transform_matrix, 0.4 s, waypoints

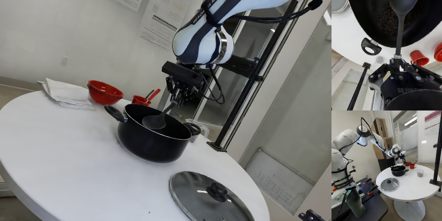R 739 -121 161, 21 -30 -93, 82 57 0, 26. Camera 121 451 321, 73 -64 -24, -53 -75 40
matrix: -0.531 0.821 0.207 0.739 0.763 0.570 -0.304 -0.121 -0.368 -0.004 -0.930 0.161; gripper: 0.026

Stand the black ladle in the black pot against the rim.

matrix: -0.471 0.834 0.288 0.722 0.716 0.552 -0.428 -0.108 -0.516 0.005 -0.857 0.127; gripper: 0.000
